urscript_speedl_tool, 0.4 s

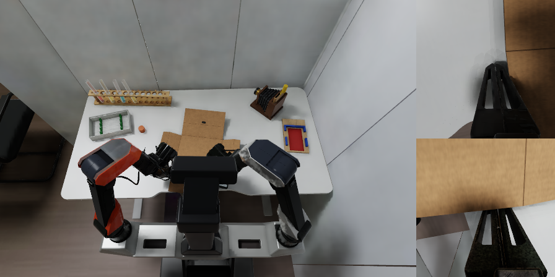R 34 959 318, -25 97 4, 18 0 98, 0. L -179 962 346, 16 96 22, 98 -13 -16, 0. Camera 986, -1 88 48, 100 1 0

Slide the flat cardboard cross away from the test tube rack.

speedl(in_tool([-0.050, 0.016, -0.080, -0.03, 0.03, 0.08]), a=5) # right
rq_move(221) # right
speedl(in_tool([0.025, -0.065, -0.068, 0.02, 0.00, -0.10]), a=5) # left
rq_move(221) # left
